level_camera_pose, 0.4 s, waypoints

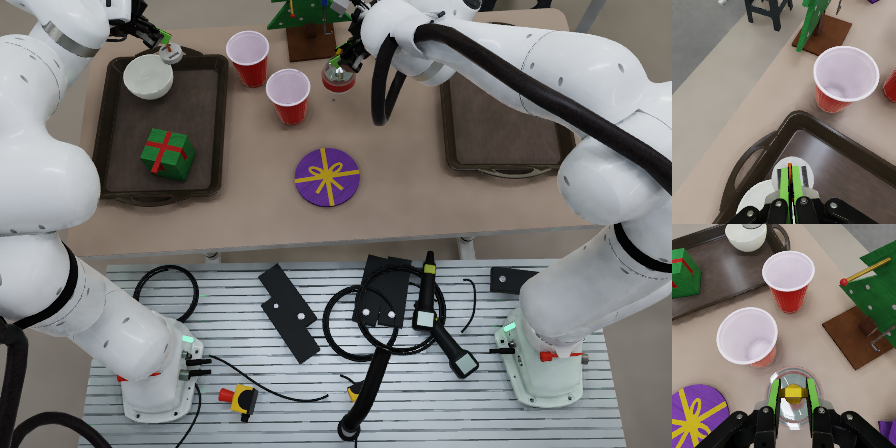R -2 938 764, -60 77 23, 36 1 93, 29. L -383 936 818, 40 85 34, 65 0 -76, 5. Camera 1105, -1 93 38, 100 1 0
R500734441440577523536501593029 L404734454540585534565500424005

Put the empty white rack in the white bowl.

R495734447452577542566500575000 L386742450536584540573500432000
